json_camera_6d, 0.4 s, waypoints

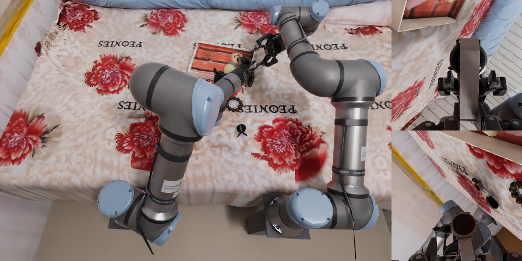R 269 -329 1018, -85 52 -6, 44 78 45, 66. L 252 -284 968, 63 -55 54, -37 -83 -42, 22. Camera 932, 0 -46 -89
{"right": {"position": [0.269, -0.329, 1.018], "rotation": [-0.274, -0.355, 0.894, 0.441, 0.779, 0.445], "gripper": 0.066}, "left": {"position": [0.252, -0.284, 0.968], "rotation": [-0.683, -0.065, 0.727, -0.367, -0.830, -0.420], "gripper": 0.022}}

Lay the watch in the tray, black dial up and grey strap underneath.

{"right": {"position": [0.217, -0.297, 1.014], "rotation": [-0.254, -0.338, 0.906, 0.419, 0.806, 0.418], "gripper": 0.066}, "left": {"position": [0.254, -0.287, 0.964], "rotation": [-0.679, -0.078, 0.730, -0.367, -0.825, -0.430], "gripper": 0.002}}
